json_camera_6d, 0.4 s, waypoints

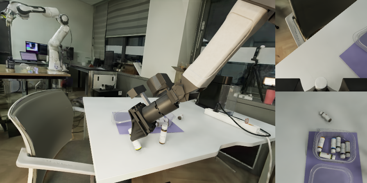R -10 164 485, -75 53 40, 37 -16 91, 20. Camera 307, 12 -97 -20
{"arm": {"position": [-0.010, 0.164, 0.485], "rotation": [-0.548, -0.833, 0.080, 0.372, -0.157, 0.915], "gripper": 0.020}}

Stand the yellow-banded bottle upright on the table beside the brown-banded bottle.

{"arm": {"position": [-0.028, 0.134, 0.488], "rotation": [-0.175, -0.981, -0.081, 0.408, -0.147, 0.901], "gripper": 0.014}}
